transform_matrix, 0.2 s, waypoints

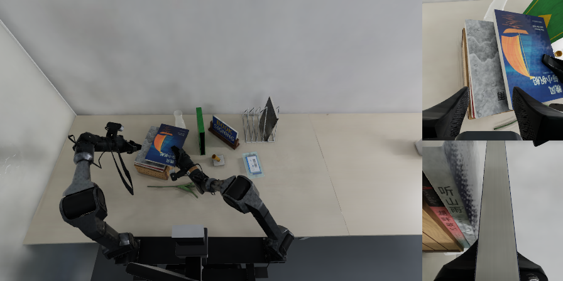R 410 129 144, 79 61 1, 1 -2 100, 12. L 398 301 203, 41 -47 -78, -40 -86 30, 55. Camera -100 -24 1043, 53 -2 -85, -2 -100 1
right matrix: -0.614 0.010 0.789 0.410 0.789 -0.023 0.614 0.129 0.024 1.000 0.006 0.144; gripper: 0.012
left matrix: 0.816 -0.403 0.415 0.398 -0.189 -0.864 -0.467 0.301 0.546 0.302 -0.781 0.203; gripper: 0.055

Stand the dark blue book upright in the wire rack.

right matrix: -0.615 -0.016 0.789 0.408 0.788 -0.056 0.613 0.130 0.034 0.998 0.047 0.161; gripper: 0.000
left gripper: 0.056
